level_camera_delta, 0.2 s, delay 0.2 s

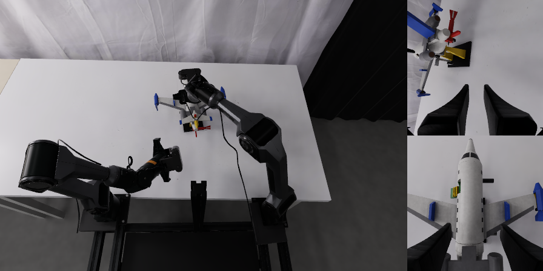R -22 745 598, -6 87 49, 99 0 13, 69. L -104 803 379, 34 60 72, 19 70 -68, 20. Camera 918, 2 87 49, 100 -2 0

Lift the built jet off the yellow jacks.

R491503504501499501502 L500500500500500500501
